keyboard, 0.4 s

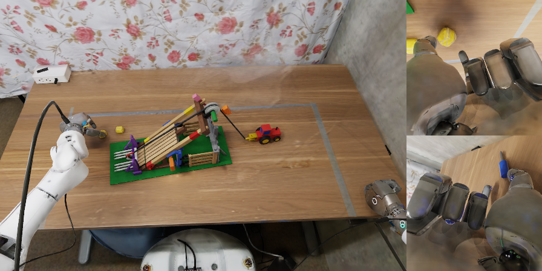R 620 870 367, 72 42 56, 61 1 -79, 36, tips -47 -141 241, -44 -187 241, -19 -148 138, 2 -149 134, 22 -157 126. L -405 856 603, 13 98 16, -78 0 63, 44, tips -76 141 227, -75 195 227, -35 155 127, -17 158 124, 2 165 116. Camera 896, 0 83 56, 100 0 0

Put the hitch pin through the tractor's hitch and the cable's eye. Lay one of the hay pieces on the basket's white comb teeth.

R> d3 f1 s1 q1 l1 x1 L> z3
